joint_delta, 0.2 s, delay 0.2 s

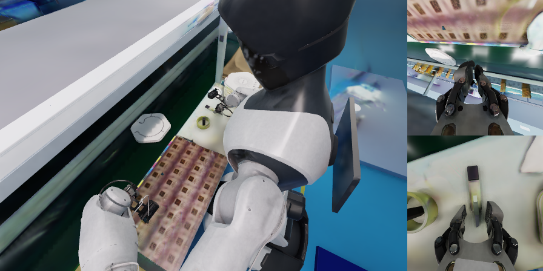R joints -114 -55 103 -123 -56 25 56, 331 -401 20, 55 -15 -82, -26 -97 0, 45. L joints -39 -11 51 -112 160 -11 38, 409 318 152, 34 -30 -89, 17 95 -26, 0. Camera 48 363 845, 26 -52 -81, -89 -45 0

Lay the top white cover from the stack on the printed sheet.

R498508518474505508529518
